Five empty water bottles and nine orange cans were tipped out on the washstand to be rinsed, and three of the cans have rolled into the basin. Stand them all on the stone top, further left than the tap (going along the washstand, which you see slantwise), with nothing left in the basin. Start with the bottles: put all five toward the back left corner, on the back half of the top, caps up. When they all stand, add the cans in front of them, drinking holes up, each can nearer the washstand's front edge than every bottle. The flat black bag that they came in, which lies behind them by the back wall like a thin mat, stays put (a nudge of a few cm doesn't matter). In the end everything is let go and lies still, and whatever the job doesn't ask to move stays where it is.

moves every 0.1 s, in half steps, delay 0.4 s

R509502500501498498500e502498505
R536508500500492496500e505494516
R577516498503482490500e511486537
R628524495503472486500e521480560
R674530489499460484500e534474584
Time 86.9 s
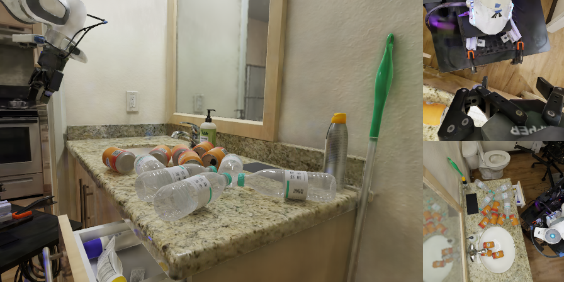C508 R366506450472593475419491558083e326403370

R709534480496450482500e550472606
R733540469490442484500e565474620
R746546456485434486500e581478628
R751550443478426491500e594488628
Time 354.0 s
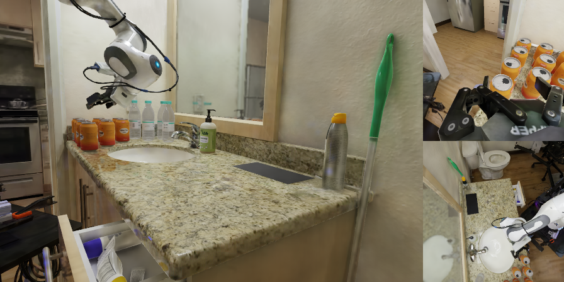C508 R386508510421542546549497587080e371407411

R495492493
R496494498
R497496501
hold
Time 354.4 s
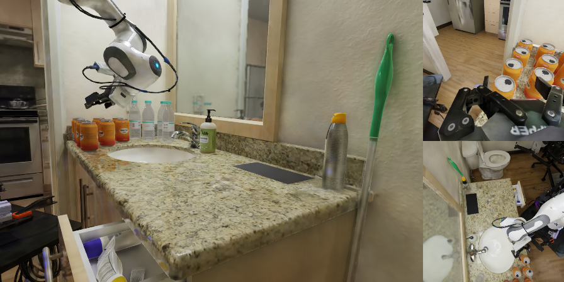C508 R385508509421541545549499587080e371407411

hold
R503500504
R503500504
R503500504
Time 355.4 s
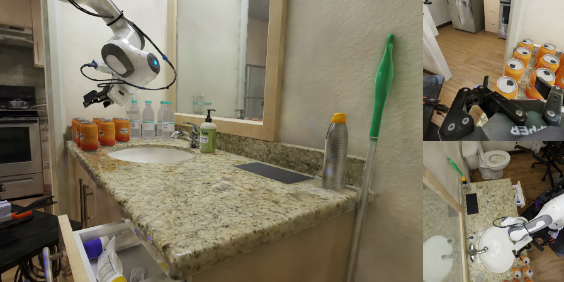C508 R384507508421542545549500587080e369406411

hold
hold
hold
hold
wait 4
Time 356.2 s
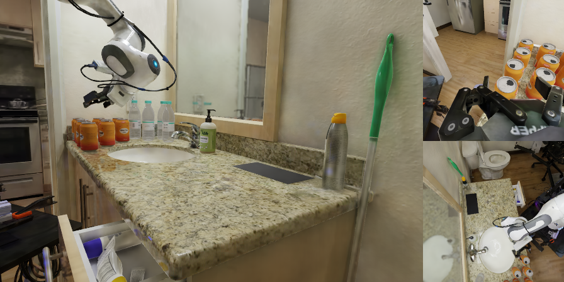C508 R384507508421541545550500587080e369406411

done
